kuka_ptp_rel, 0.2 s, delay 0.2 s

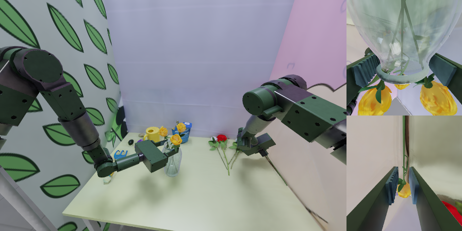R joints 19 109 -104 -80 -51 -38 62, 683 -551 54, 21 -71 -67, 17 70 -69, 19. L joints -47 101 82 -124 39 74 -9, 590 12 177, 62 -77 -15, 78 63 0, 77. Torso joints 543. Base. Camera 127 -1 557, 91 0 -42, 0 -100 0

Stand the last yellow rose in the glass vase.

R: PTP_REL {A1 -0.99, A2 -1.70, A3 0.51, A4 1.17, A5 -2.36, A6 -0.28, A7 0.66}
L: GRIP(65.8)
